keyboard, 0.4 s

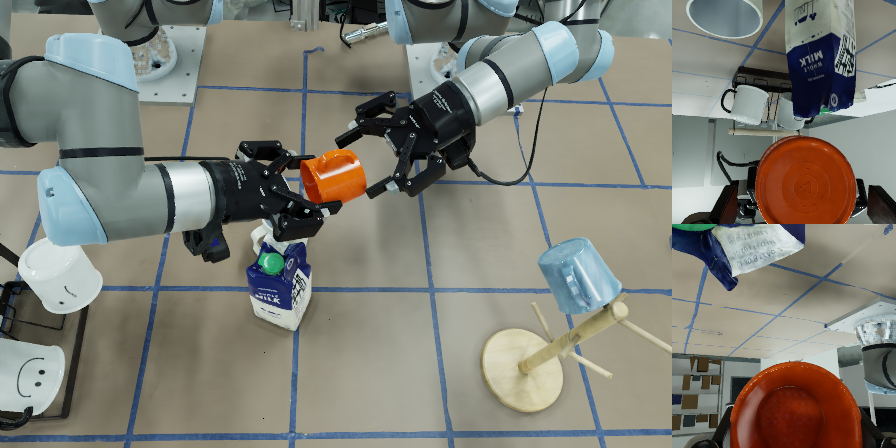R 14 523 363, 81 42 41, -44 -1 90, 77. L 51 513 382, -85 34 -41, 44 0 -90, 87. Camera 791, 5 86 50, 100 -6 0

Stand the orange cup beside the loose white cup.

R> d2 f2 w1 k1 q1 j1 x40 L> d46 r7 k8 q6 l2
